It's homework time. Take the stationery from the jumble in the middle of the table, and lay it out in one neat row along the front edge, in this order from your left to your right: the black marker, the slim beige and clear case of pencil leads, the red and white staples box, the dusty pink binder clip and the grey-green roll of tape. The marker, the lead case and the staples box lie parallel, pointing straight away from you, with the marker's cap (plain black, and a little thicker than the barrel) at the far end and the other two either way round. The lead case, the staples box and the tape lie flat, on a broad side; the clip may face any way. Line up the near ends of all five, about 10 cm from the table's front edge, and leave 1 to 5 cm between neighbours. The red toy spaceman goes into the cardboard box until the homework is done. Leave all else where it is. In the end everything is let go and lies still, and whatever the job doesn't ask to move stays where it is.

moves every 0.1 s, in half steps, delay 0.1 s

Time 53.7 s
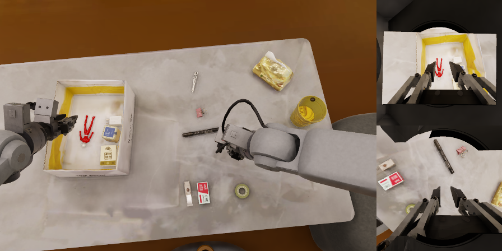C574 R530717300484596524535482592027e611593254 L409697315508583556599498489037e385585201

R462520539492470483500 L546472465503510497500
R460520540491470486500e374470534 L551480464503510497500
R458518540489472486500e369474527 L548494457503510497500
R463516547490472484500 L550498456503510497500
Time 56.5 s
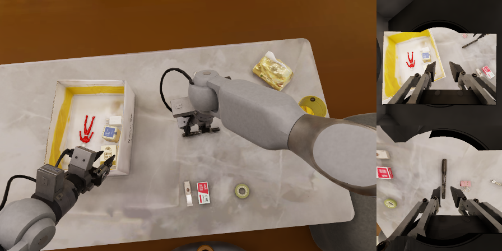C574 R510726313499600500482500598027e564598264 L442692285526575560594495466037e378590178

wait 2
R500516502
R502532502
R502546498
R499548496
R500544498
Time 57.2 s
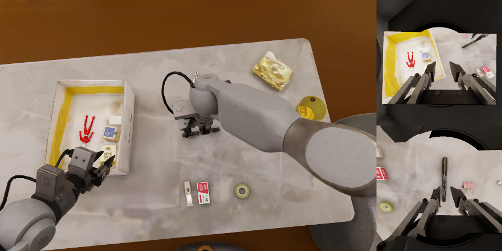C574 R511732313499600500482500598027e563603264 L442692285526575560594495466037e378590178

R500538500e498546492
R500526502e503538493
R495518495
R498508500500502500478
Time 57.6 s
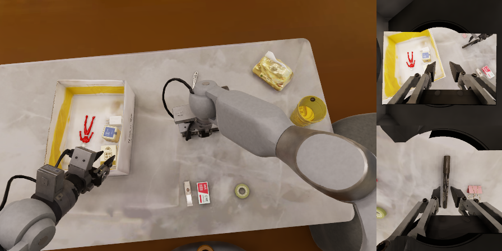C574 R511738313500600500482500598027e562610262 L442692285526575560594495466037e378590178

R498504500500500500478
R496500499500500500486
R495500497500500500493
R495502497500500500493
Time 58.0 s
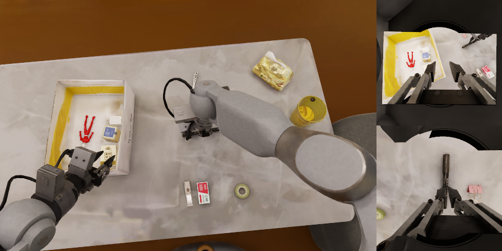C574 R511739314500600500483500599013e562610262 L442692285526575560594495466037e378590178

R495502497498498500493
R496486499
R498472498
R498458500
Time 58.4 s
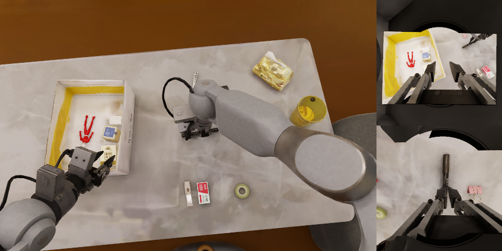C574 R511737313500600499482501598013e562610262 L442692285526575560594495466037e378590178

R498452498e530472508
R496468499e523486503
R493490497
R497500497
